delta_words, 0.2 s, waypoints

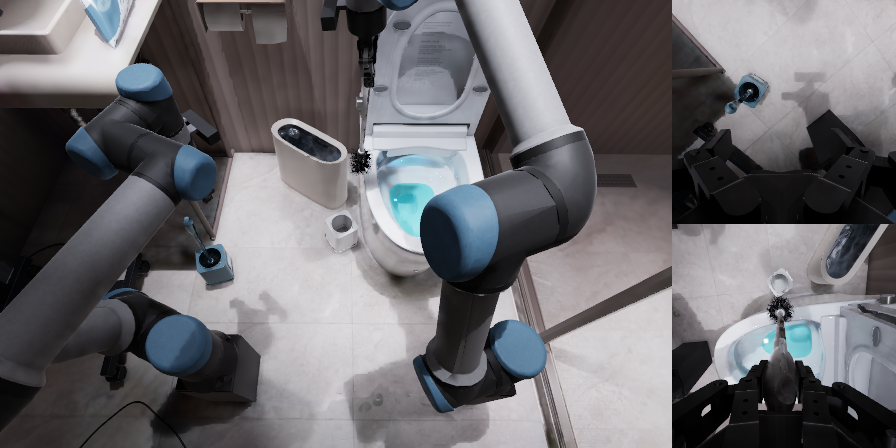R 72 519 677, 12 99 -1, 12 -1 99, 25. L -326 684 494, -3 100 -2, 74 1 -67, 85. Camera 1291, 0 86 50, 100 0 0

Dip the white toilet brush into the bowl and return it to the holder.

R left 49 down 84 near 2 tipaway 1 tipleft 1 close 24
